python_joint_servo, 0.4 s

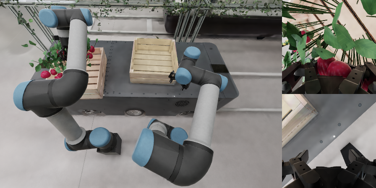R joints -205 -116 116 -89 -90 19, 331 -254 142, 0 1 -100, -69 -72 0, 85. L joints -173 -76 62 -49 -84 -48, 442 460 244, -46 5 -89, 70 -59 -40, 17. Camera -151 9 832, 51 -2 -86, 0 -100 2
right.servo_j([-3.579, -2.029, 2.019, -1.555, -1.564, 0.328])
right.gripper.move(0.085)
left.servo_j([-3.023, -1.323, 1.086, -0.863, -1.472, -0.836])
left.gripper.move(0.017)

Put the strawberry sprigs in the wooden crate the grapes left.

left.servo_j([-3.024, -1.348, 1.212, -0.973, -1.477, -0.834])
left.gripper.move(0.000)
